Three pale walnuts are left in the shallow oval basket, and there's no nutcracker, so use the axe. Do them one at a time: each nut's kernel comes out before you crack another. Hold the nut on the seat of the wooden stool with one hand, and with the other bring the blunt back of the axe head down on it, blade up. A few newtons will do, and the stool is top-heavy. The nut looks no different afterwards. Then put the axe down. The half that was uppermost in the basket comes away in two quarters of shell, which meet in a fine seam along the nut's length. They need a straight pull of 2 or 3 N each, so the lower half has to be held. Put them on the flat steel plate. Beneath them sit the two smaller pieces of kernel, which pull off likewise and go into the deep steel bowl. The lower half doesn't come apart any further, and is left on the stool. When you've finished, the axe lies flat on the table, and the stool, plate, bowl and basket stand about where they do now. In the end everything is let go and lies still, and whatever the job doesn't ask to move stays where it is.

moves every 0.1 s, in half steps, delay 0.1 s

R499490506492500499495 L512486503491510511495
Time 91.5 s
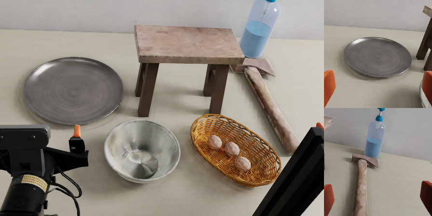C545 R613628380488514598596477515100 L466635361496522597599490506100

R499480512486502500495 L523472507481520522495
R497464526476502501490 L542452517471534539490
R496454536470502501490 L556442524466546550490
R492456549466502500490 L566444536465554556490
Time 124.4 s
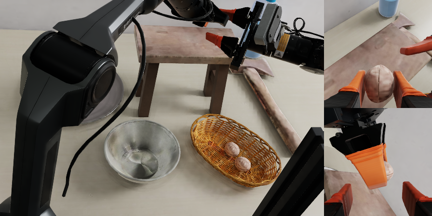C545 R542608424408503539533454583058 L536607428542569559584497445031

R478506520
R471504525
R471500523
R473500523
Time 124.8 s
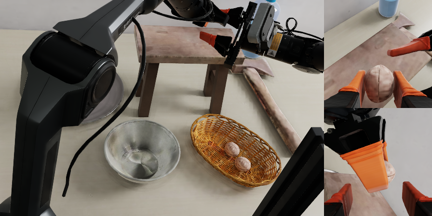C545 R538609426407502537533456584058 L536607428542569559584497445031

R480500520
R484500516
R490500513
R495498511
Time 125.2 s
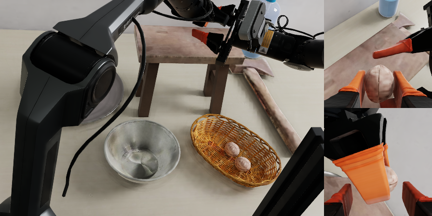C545 R535610428407502537533456584058 L536607428542569559584497445031

R499498512
R499500510
R501500508
R501500508
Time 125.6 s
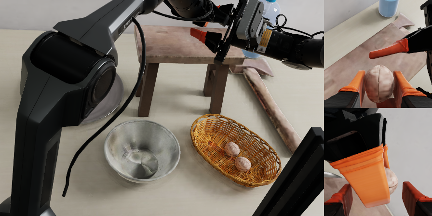C545 R534609428407502537533456584058 L536607428542569559584497445031

R501500508
R501500508
R501500508
R501500508
R501500508
R503500508
R503500506
R502498504
hold
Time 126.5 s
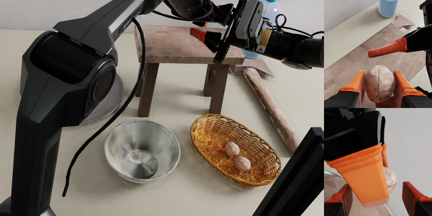C545 R534610429408503538533456583058 L536607428542569559584497445031

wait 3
R500500502500502500494
R500500500500500500494
R500498500500500500488
R500500500500500500488
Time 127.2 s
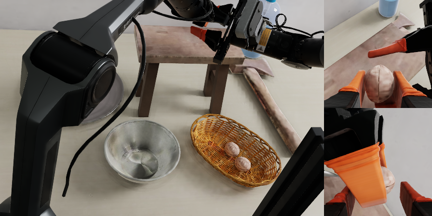C545 R534609429408503539534455583049 L536607428542569559584497445031

R500500500502500500488
R500500498502500500488
R500500498500500500488
R500500498500500500488
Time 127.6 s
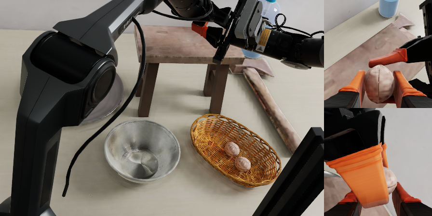C545 R534609429408503539533455583035 L536607428542569560584497445031

R500500500500500500488
R500500500500500500494
R502500500500500500494
R500500500500500500494
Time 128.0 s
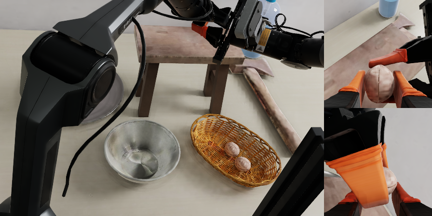C545 R534609429408503539533455583035 L536607428542569560584497445031

R500500498500500500504
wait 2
L500502500500500500514
L500500500500500500509
R504508502
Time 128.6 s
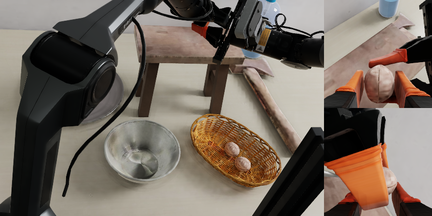C545 R534609429408503539533455583035 L536607428542569560584497445042

R507514507
R509520509
R513524512
R511516507
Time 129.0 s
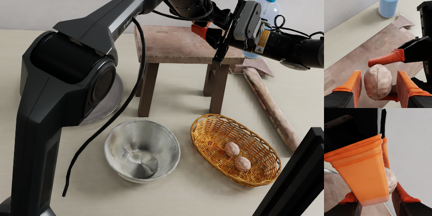C545 R535612431408504539533454582035 L536607428542569560584497445040

R506508503
R502500498
R500496496
R500496496
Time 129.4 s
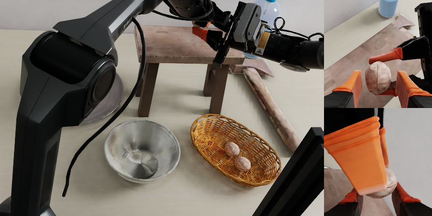C545 R535613431408504539533454582035 L536607428542569560584497445040

R500496496
R500496496
R502496496
R502496496
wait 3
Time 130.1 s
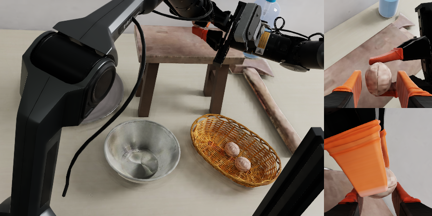C545 R535613431408503539533454582035 L536607428542569560584497445040

hold
hold
hold
hold
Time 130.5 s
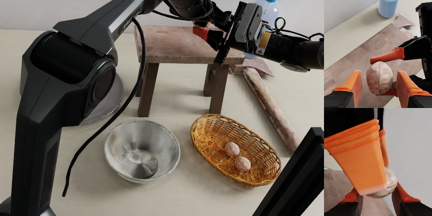C545 R535613431408503539533455583035 L536607428542569560584497445040

L500500500500500500494
L500500500500500500494
L500500500500500500488
L500500500500500500488
L500500500500500500488
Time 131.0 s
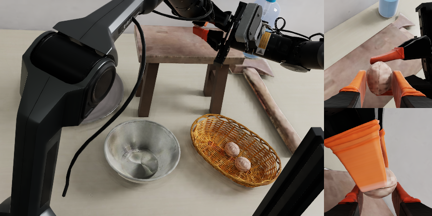C545 R535613431408503539533455583035 L536607428542569559583497445029

L500500502500500500488
L500500502500500500494
L500500500500500500494
L498486498502500498494
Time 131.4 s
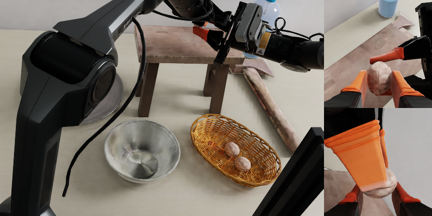C545 R535613431408503539533455583035 L536607428542569559583497445028

L497472494504500498504
L493458491506500497500
L491444487509500495500
R500508504 L491430487511500495500
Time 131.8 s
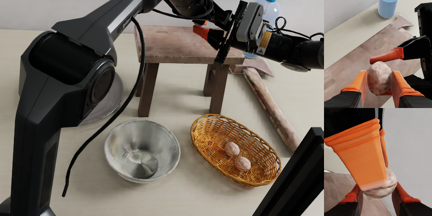C545 R535611430407501537533454583035 L536605427542568560583496445028

R501512506 L489418487513500493500
R503518510496504496500 L486400484517500492500
R501518508 L484394482517500492500
R499514506 L460456499506494499500
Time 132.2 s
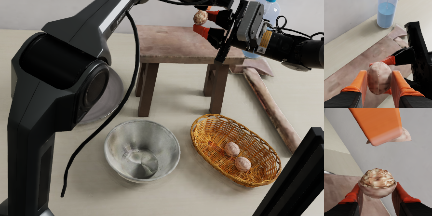C545 R535611430408502538533454582035 L535591424545561564583497444028

R500512504 L437510519495490506500
R500512504 L403554537489484511500
R500510504 L378582544482482514500
R500510504 L363592539480482514500
